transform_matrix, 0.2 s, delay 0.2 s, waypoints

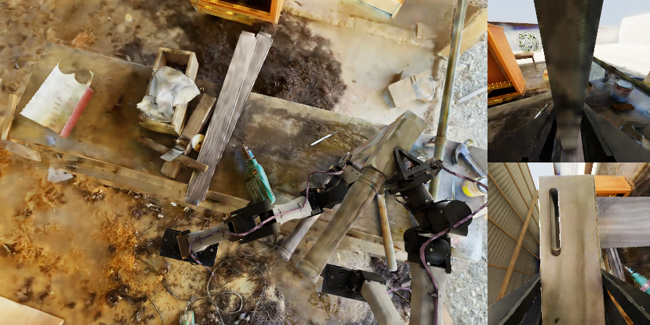R 353 -207 439, 82 58 -4, -3 -3 -100, 59. L 405 -203 169, 90 -43 -12, -43 -90 -1, 27. Camera 97 123 1138, 22 5 -97, 21 -98 0
right matrix: 0.576 -0.027 0.817 0.353 -0.818 -0.025 0.575 -0.207 0.005 -0.999 -0.037 0.439; gripper: 0.059
left matrix: 0.108 -0.433 0.895 0.405 -0.063 -0.901 -0.428 -0.203 0.992 -0.010 -0.124 0.169; gripper: 0.027

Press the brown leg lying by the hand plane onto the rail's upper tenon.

right matrix: 0.572 -0.081 0.816 0.353 -0.820 -0.022 0.572 -0.209 -0.029 -0.996 -0.079 0.406; gripper: 0.018
left matrix: 0.137 -0.427 0.894 0.405 -0.078 -0.904 -0.420 -0.200 0.987 -0.012 -0.157 0.161; gripper: 0.021
